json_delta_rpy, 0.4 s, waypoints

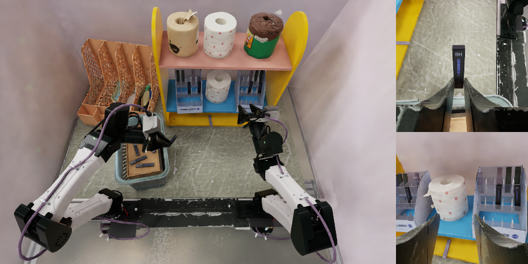R 336 -226 281, 94 20 28, 24 -96 -13, 46. L 184 75 265, 10 -95 -31, -99 -11 0, 12. Camera -178 -8 951, 51 -3 -86, -1 -100 3

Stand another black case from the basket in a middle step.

{"right": {"position": {"x": -47.2, "y": 51.2, "z": -5.4}, "rotation": {"roll": 5.9, "pitch": 1.8, "yaw": 17.7}, "grip": 0.50}, "left": {"position": {"x": 1.5, "y": -27.7, "z": 9.4}, "rotation": {"roll": -10.7, "pitch": 6.9, "yaw": -3.1}, "grip": 0.00}}
